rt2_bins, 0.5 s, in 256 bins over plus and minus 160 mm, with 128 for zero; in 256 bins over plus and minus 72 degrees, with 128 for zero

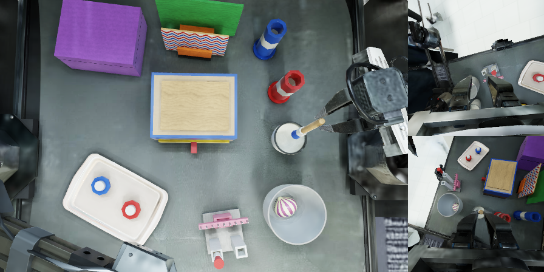R 58 -213 245, -21 55 -81, 97 23 -9, 10. L -226 -78 244, -34 -26 -90, 16 93 -33, 33. Camera -5 -1 700, 8 -3 -100, 0 -100 3

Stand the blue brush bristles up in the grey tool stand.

0 147 155 170 116 165 115 255 161 105 165 96 96 159 117
